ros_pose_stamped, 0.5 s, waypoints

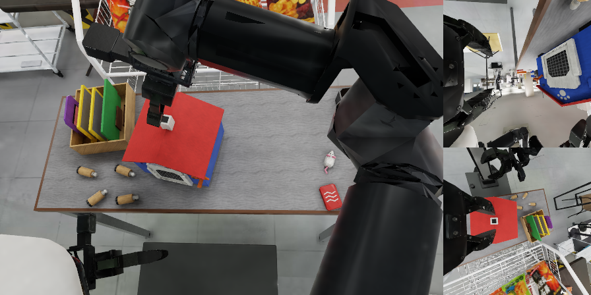R 466 12 250, 9 33 -94, 96 -26 0, 45. L 182 23 77, 18 -98 -13, -8 -15 99, 93. Camera 135 -192 839, 37 11 -92, 0 -99 -12
right_pose: {position: {x: 0.4662, y: 0.0118, z: 0.2504}, orientation: {x: -0.783, y: -0.597, z: -0.139, w: 0.107}}
right_gripper: {position: 0.0448}
left_pose: {position: {x: 0.1817, y: 0.0229, z: 0.0772}, orientation: {x: 0.753, y: 0.028, z: 0.092, w: 0.651}}
left_gripper: {position: 0.0930}

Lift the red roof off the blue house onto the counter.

right_pose: {position: {x: 0.4612, y: 0.0120, z: 0.2071}, orientation: {x: -0.782, y: -0.598, z: -0.138, w: 0.108}}
right_gripper: {position: 0.0458}
